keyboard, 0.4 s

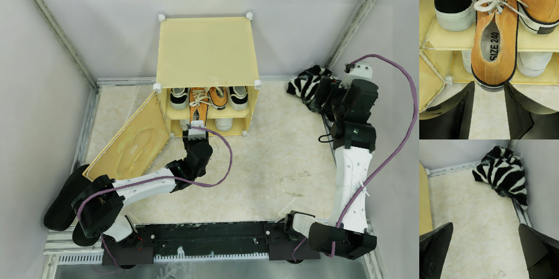R 386 622 485, 21 37 91, 97 1 -23, 85. L -52 798 453, -6 16 99, 100 -1 6, 34. Camera 996, 0 88 47, 100 0 0

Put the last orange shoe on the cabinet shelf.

L> d1 r1 w42 l1
